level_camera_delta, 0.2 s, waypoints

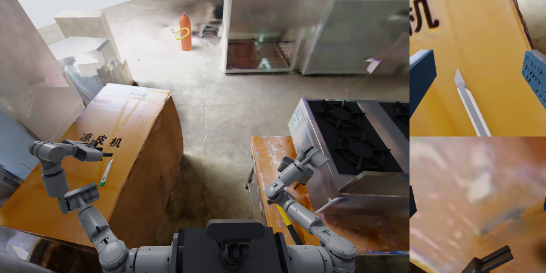R 488 1050 492, 2 100 -6, 77 -5 -64, 94. L -528 820 557, 25 82 51, 88 2 -47, 62. Camera 1106, 0 78 63, 100 0 0

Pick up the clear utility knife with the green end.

R500500500500500500500 L481490497504488496498
